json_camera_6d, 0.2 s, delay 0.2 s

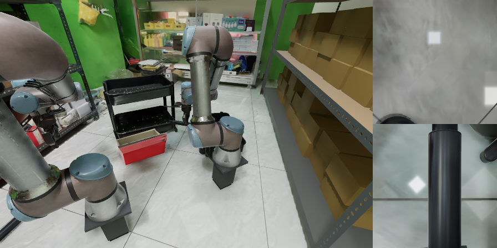R 0 -7 1294, 0 85 53, 28 -51 82, 28. L -638 94 817, 0 85 53, 44 47 -76, 87. Camera 835, 0 -85 -53
{"right": {"position": [0.000, -0.007, 1.294], "rotation": [-0.961, -0.150, 0.233, 0.277, -0.508, 0.815], "gripper": 0.028}, "left": {"position": [-0.638, 0.094, 0.817], "rotation": [0.896, -0.238, 0.375, 0.444, 0.475, -0.760], "gripper": 0.087}}

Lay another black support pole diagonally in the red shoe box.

{"right": {"position": [-0.161, 0.009, 1.215], "rotation": [-0.980, -0.109, 0.166, 0.199, -0.518, 0.832], "gripper": 0.000}, "left": {"position": [-0.638, 0.094, 0.817], "rotation": [0.896, -0.237, 0.375, 0.444, 0.474, -0.760], "gripper": 0.088}}
